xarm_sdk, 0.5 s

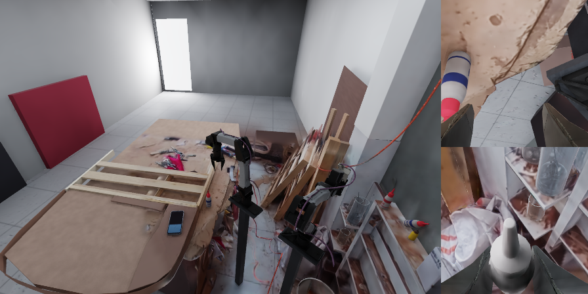R 313 -212 261, 94 -4 -35, -4 -100 0, 24. L -13 467 201, 0 -2 -100, 82 -57 0, 44. Camera -801 -405 1064, 59 63 -50, 73 -68 0
right.set_servo_cartesian([313.3, -211.5, 261.4, 179.4, -69.8, -1.7])
right.set_gripper_position(237)
left.set_servo_cartesian([-12.9, 467.4, 200.5, 179.7, 0.9, 54.9])
left.set_gripper_position(434)

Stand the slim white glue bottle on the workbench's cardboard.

right.set_servo_cartesian([217.1, -57.8, 258.0, 179.8, -70.0, 33.3])
right.set_gripper_position(0)
left.set_servo_cartesian([-12.6, 467.5, 200.3, 179.7, 0.8, 54.9])
left.set_gripper_position(426)
